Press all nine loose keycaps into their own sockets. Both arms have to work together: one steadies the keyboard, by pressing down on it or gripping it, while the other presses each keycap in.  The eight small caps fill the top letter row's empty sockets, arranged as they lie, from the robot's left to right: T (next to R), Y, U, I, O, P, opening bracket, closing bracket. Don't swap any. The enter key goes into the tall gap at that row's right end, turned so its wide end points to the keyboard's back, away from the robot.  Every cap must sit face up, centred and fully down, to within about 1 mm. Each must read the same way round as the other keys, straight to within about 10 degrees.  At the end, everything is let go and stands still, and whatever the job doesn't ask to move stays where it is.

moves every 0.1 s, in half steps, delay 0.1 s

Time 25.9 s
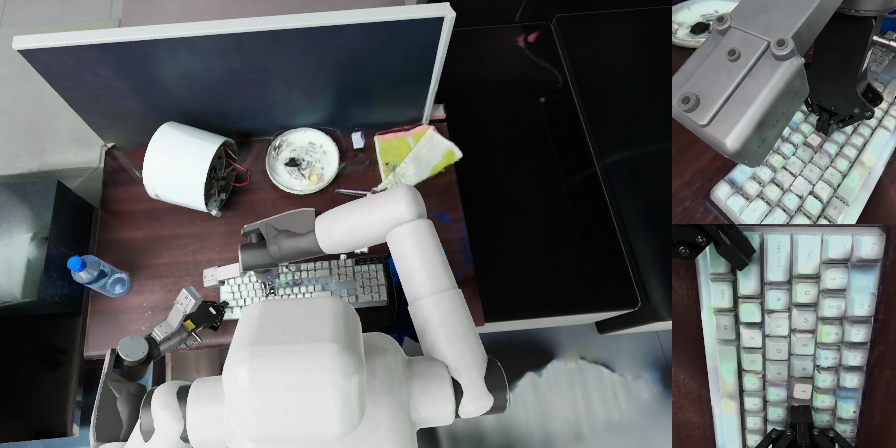C570 R447793320498600500491500600000e517687324 L420792308553565554571501429000e393721196

L499502498
hold
hold
hold
hold
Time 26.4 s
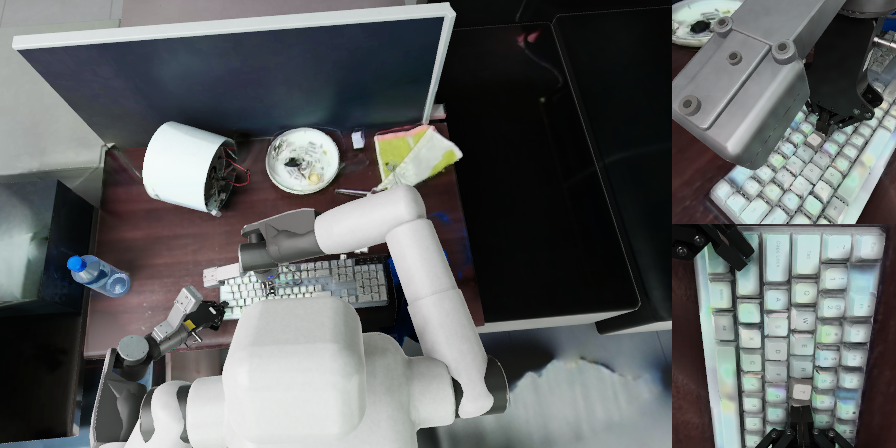C570 R447793320498600500491500600000e517686324 L420792308553565554571500429000e393721196

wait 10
R500486500
R500472500
R498472505502484499529
R497482512506468498529
R495492515507462497522
R491496510504464498505
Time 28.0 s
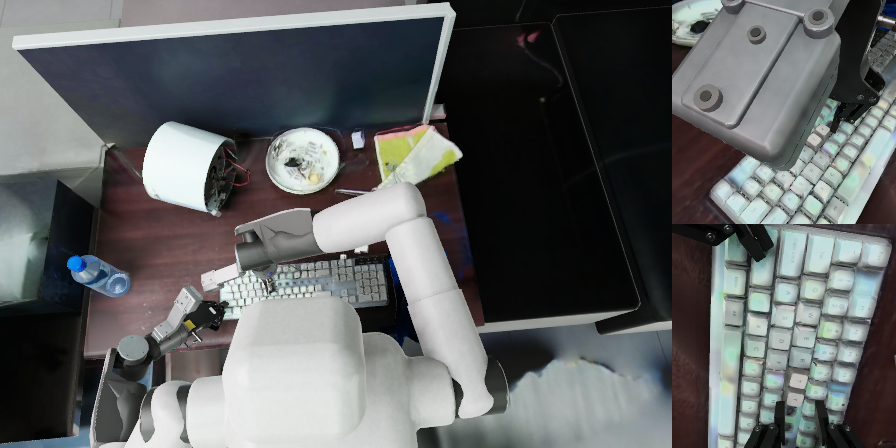C570 R447790321500600502475498597026e517684324 L420792308553565554571500429000e393721196

R489498511502464499500
R488498514502464499500
R488498514504464498500
R487498516504464498500
R487498514504464498500
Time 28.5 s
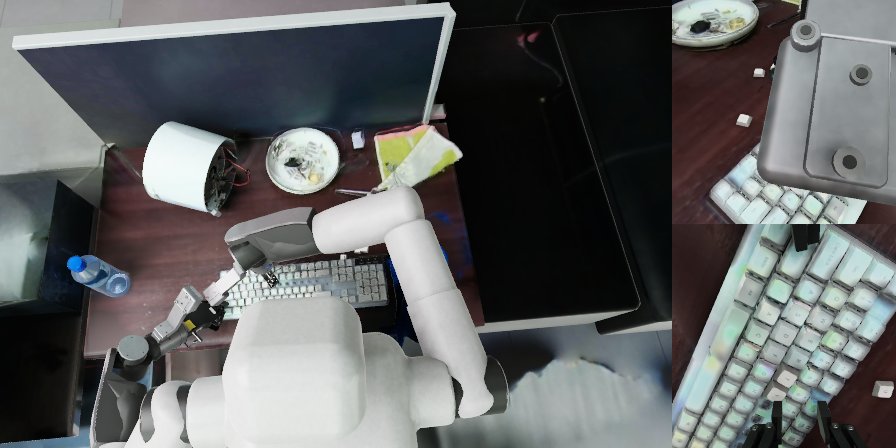C570 R445789325501600506443495582028e517688324 L420792308553565554571500429000e393721196

R486498519504466498500
R485498517502466499500
R487498521504464498500
R488498523504464498500
R486498519502466499500
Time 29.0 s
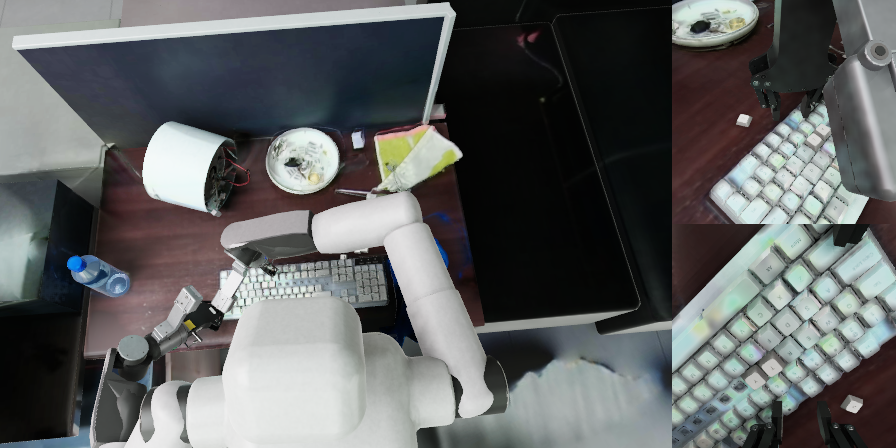C570 R442789330500599510418494557028e517692323 L420792308553565554571500429000e393721196

R485498521504464498500
R485498521504464498500
R484500520504466498500
R487498521504466498500
R488500518502464499500
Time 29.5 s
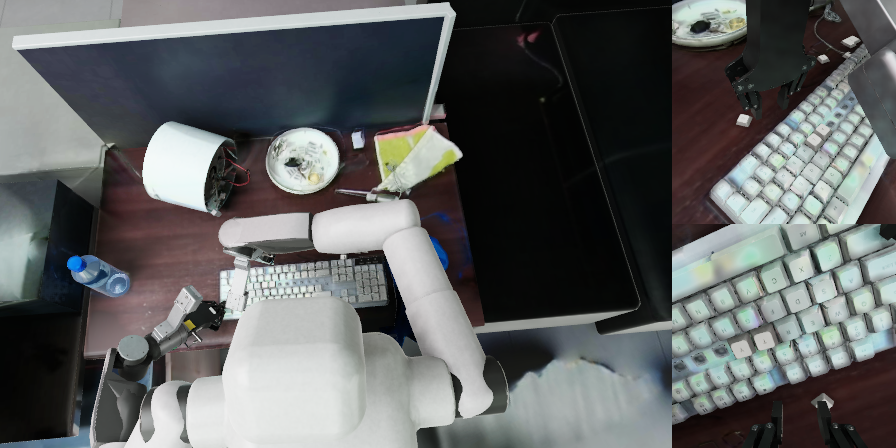C570 R439789336498599514404495526028e517698323 L420792308553565554571500429000e393721196

R488498523504464498500
R488498523504464498500
R487498516502466499500
R490498517504466500500
R489498515504466500500
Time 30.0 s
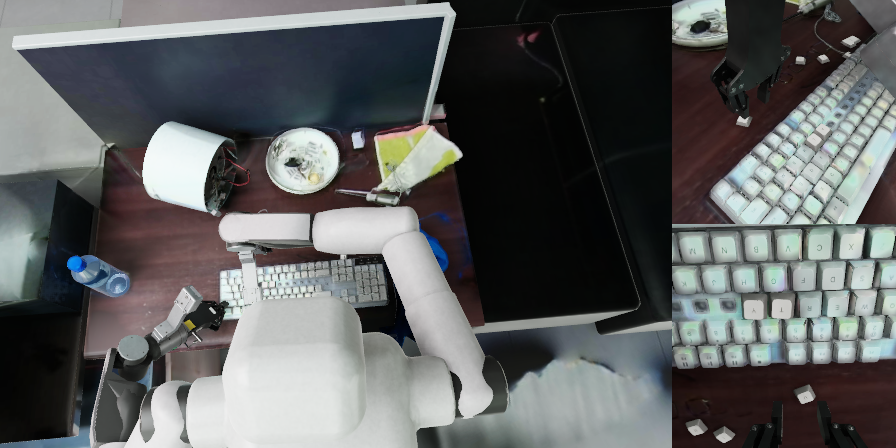C570 R436789340495599516400496491028e517702322 L420792308553565554571500429000e393721196

R497498514504480498500
R495496513504480498500
R492498512504468498500
R493504509502468499500
R494508511504472498500
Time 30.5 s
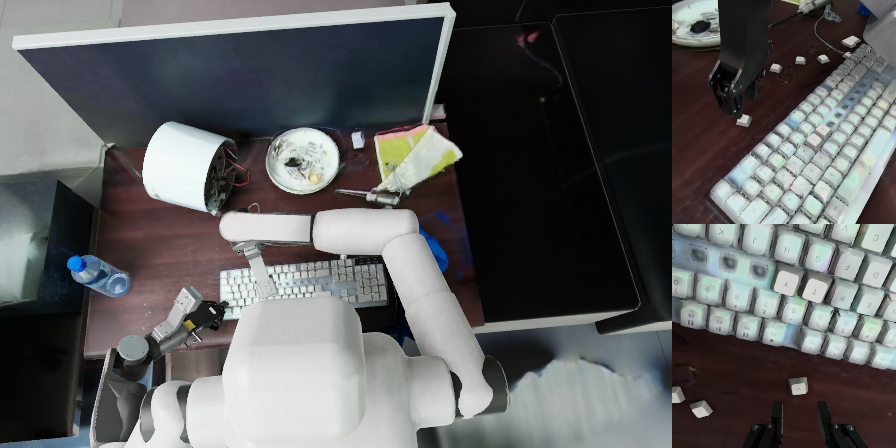C570 R435790343492598517407498464028e517704321 L420792308553565554571500430000e393721196

R497508508504478498500
R497506497498492501500e500502500
hold
R500498506
R500496504
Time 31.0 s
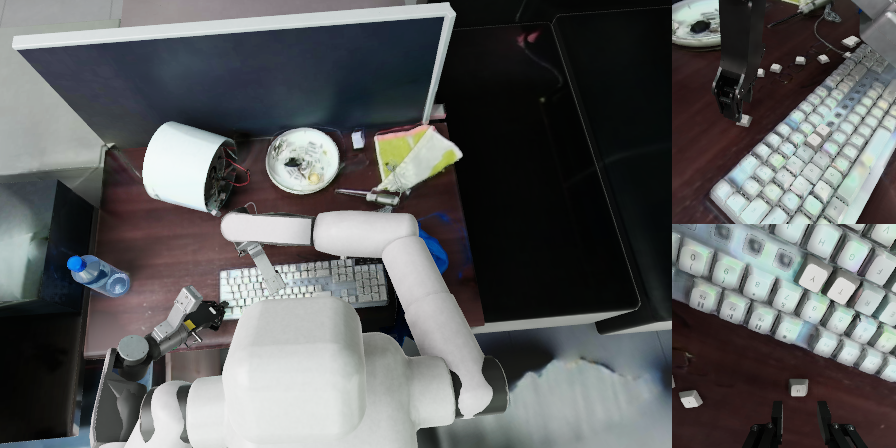C570 R435791344491598518412500453028e517706320 L420792308553565554571500430000e393721196

Re501492502
Re500488504
R500496504
R499498503
R498498501
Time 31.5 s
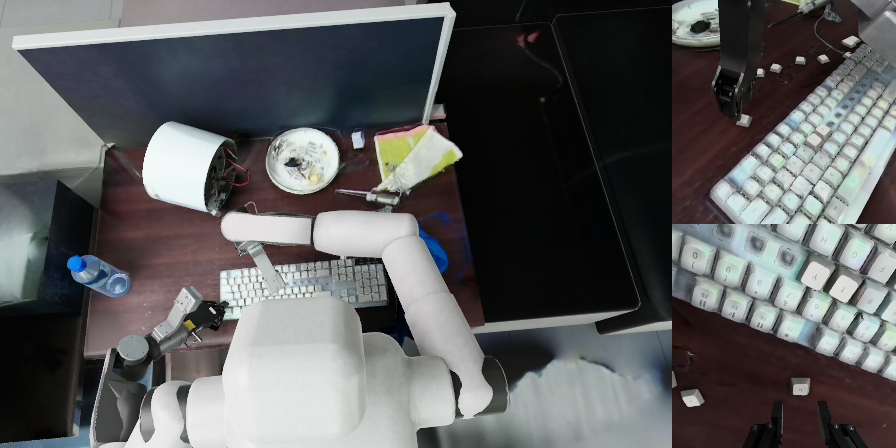C570 R435791344491598518412500453028e517707320 L420792308553565554571500430000e393721196

R498496501
R497496503
R497496503
Re500490504
Re500486504
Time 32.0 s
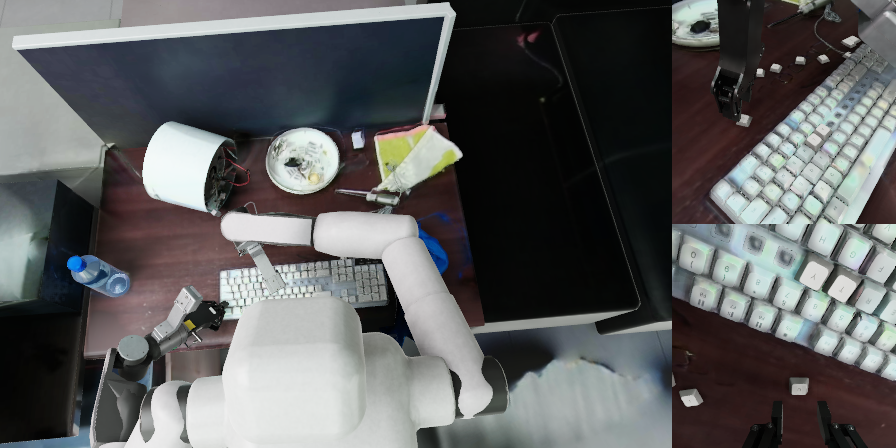C570 R434791344491598518412500453028e517708320 L420792308553565554571500430000e393721196

Re500486504
R499514503
R499530503
R500536494e502540484
R499528492e501530487
R498516496
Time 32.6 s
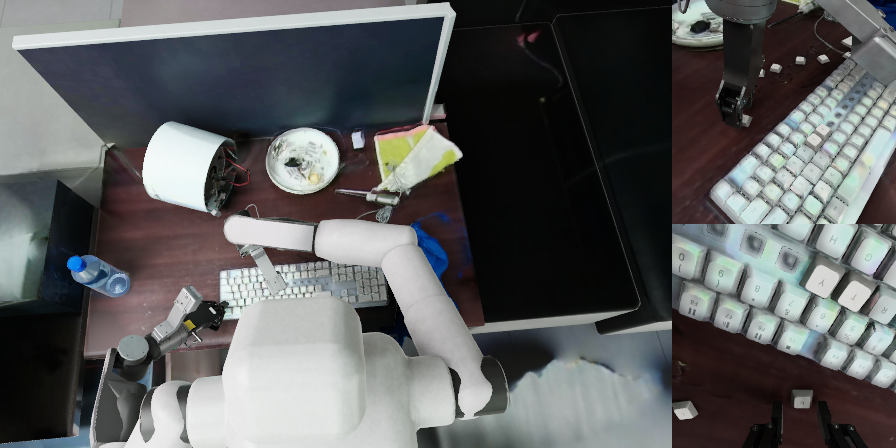C570 R435795345490598519412500453028e517714318 L420792308553565554571500430000e393721196

R499508498
R498502501500502500482
R498500501500500500482
R498500501499500498488e500488506
R499500503500500500495e500488506
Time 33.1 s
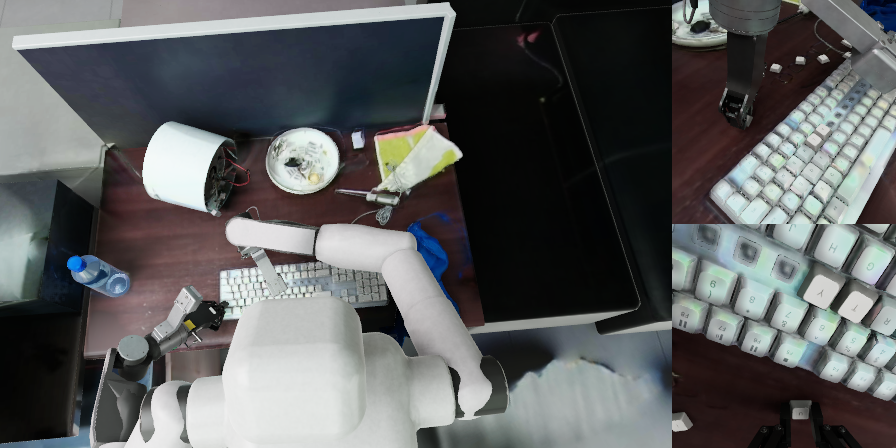C570 R434798344490598518412499453016e517717316 L420792308553565554571500430000e393721196

R499478503500502500495e498474512
R502458506501500497495
R513448490502510499505
R526452469501522502500
R534472453501524502500e540476522
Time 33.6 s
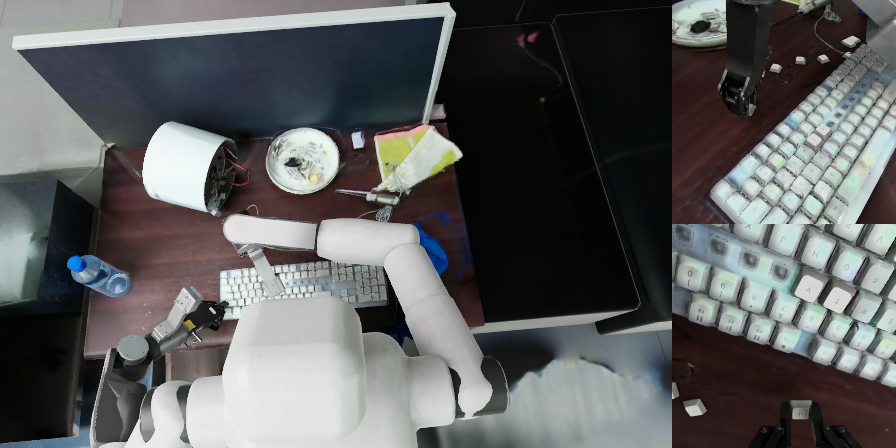C570 R436791342492598518409500459016e519713319 L420792308553565554571500430000e393721196

R539490442501522502500e537472521
R537496465504514498500
R533498464501512497500
R530500463500514500500e518478512
R527498467502510499500
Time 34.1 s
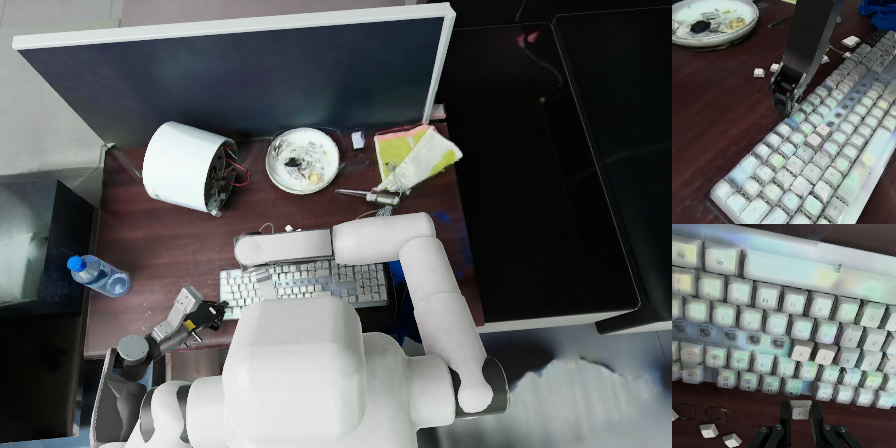C570 R444788331494598519403499475016e526710322 L420792308553565554571500430000e393721196

R526496480502508499500
R515498485
R512500488500508500500e498462512
R512500486502510499500e492452512
R512494497506506498500
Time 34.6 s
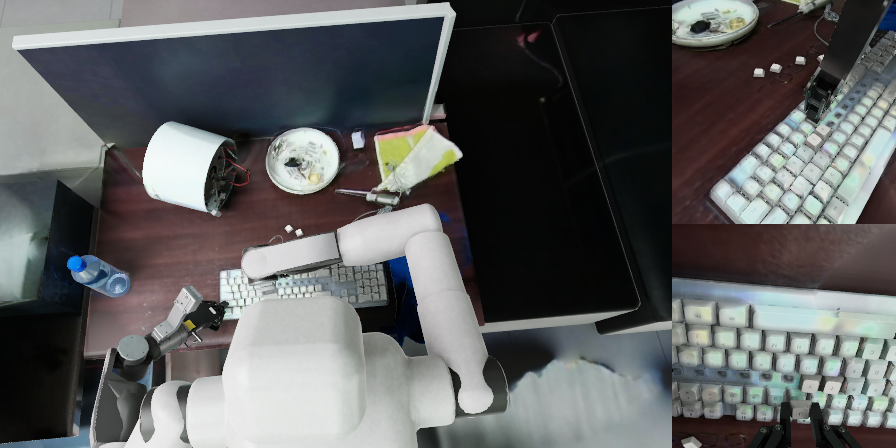C570 R449789324496598519401499484016e529705324 L420792308553565554571500430000e393721196

R510498492502506499500
R510500487500506500500e494470507
R512500486500506500500e492460508
R510496498504504498500
R506496498
